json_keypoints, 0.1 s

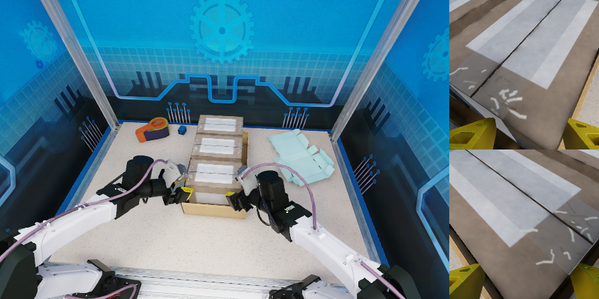R 299 -89 163, 60 61 -52, 72 -70 2, 66. L 301 84 165, 45 -74 -50, -86 -51 -1, 49. Camera -83 -67 818, 65 4 -76, 6 -100 0
{"right": {"points": [227.0, -162.1, 224.9, 268.4, -59.4, 162.0, 330.1, -119.1, 163.7]}, "left": {"points": [247.3, 173.0, 225.5, 271.2, 66.3, 165.0, 330.8, 101.9, 165.7]}}

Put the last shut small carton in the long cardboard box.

{"right": {"points": [220.6, -152.5, 210.1, 253.6, -46.9, 147.7, 317.2, -100.4, 146.3]}, "left": {"points": [242.9, 168.0, 211.5, 263.3, 61.2, 150.7, 321.8, 93.5, 150.4]}}
